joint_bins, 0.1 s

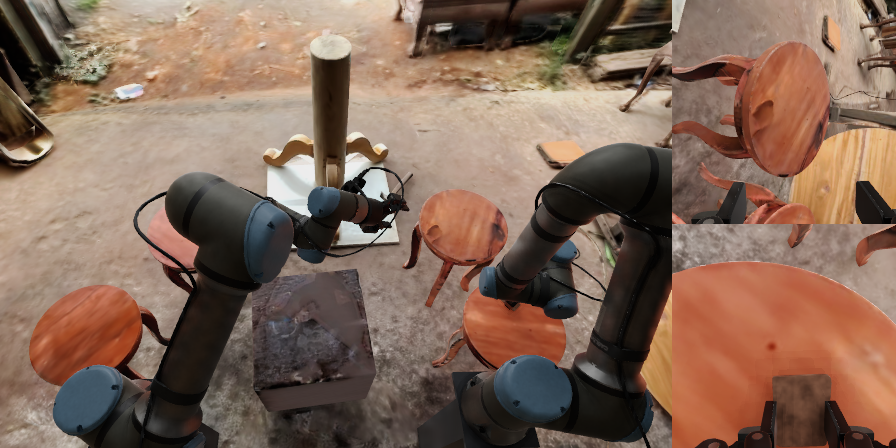R joints -101 -131 -141 0 90 -48, 327 -599 473, 0 0 -100, 60 -80 0, 34. L joints -123 -140 -96 11 62 -66, 520 -237 659, 30 -73 -62, 24 -57 79, 73. Camera -161 -12 1646, 55 -4 -83, -3 -100 3

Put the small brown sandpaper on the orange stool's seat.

128 127 128 129 128 128 70 128 128 128 128 128 128 211
